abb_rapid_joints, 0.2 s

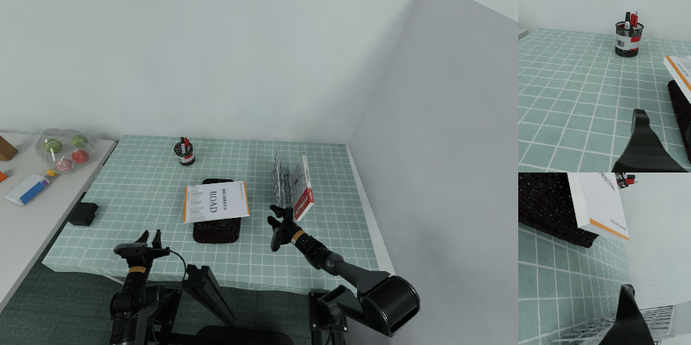R joints 31 70 -16 -15 -40 -58, 275 -95 169, 74 62 -25, 42 -14 90, 45. L joints 9 2 -7 -5 22 7, 178 317 170, 96 11 -24, 11 -99 -1, 33. Camera -113 -39 904, 62 0 -79, 3 -100 3
T_ROB_R: MoveAbsJ [31.2,70.1,-16.0,-15.1,-40.3,-58.0], vmax, fine, tool0;
T_ROB_R: g_MoveTo 45.2;
T_ROB_L: MoveAbsJ [9.4,1.6,-7.1,-5.2,21.8,7.2], vmax, fine, tool0;
T_ROB_L: g_MoveTo 33.5;

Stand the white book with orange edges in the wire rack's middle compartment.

T_ROB_R: MoveAbsJ [31.6,75.1,-15.6,-20.8,-49.7,-66.3], vmax, fine, tool0;
T_ROB_R: g_MoveTo 45.4;
T_ROB_L: g_MoveTo 33.8;
